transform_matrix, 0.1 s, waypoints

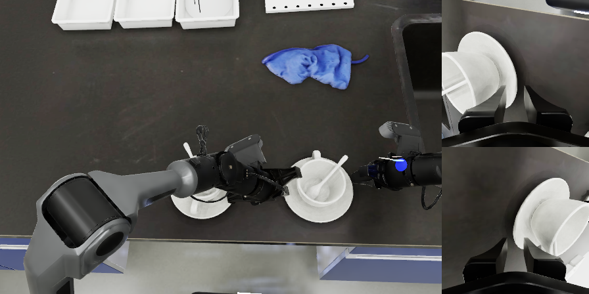R 331 -228 45, 16 61 -78, -17 79 59, 24. L 294 -52 45, 14 -52 -84, -17 83 -54, 24. Camera 13 -7 853, 43 9 -90, 6 -100 -7
right matrix: -0.972 -0.167 0.164 0.331 -0.034 0.793 0.608 -0.228 -0.232 0.586 -0.777 0.045; gripper: 0.024
left matrix: -0.976 -0.171 0.137 0.294 -0.218 0.826 -0.521 -0.052 -0.024 -0.538 -0.843 0.045; gripper: 0.024

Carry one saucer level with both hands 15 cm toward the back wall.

right matrix: -0.971 -0.175 0.164 0.331 -0.037 0.786 0.617 -0.224 -0.236 0.593 -0.770 0.039
left matrix: -0.978 -0.162 0.130 0.294 -0.207 0.823 -0.529 -0.056 -0.021 -0.544 -0.839 0.039
